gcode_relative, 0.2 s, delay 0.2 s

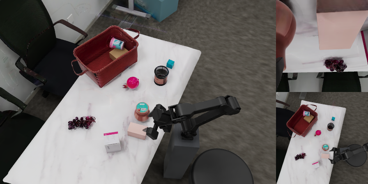R 232 3 119, 67 -15 -73, 24 97 2, 86. Camera 229 579 1298, 5 -55 -84, -100 -9 0

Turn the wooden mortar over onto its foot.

G91 G1 X-0.7 Y0.0 Z1.2 A-0.6 B-0.2 C0.1 S85.8
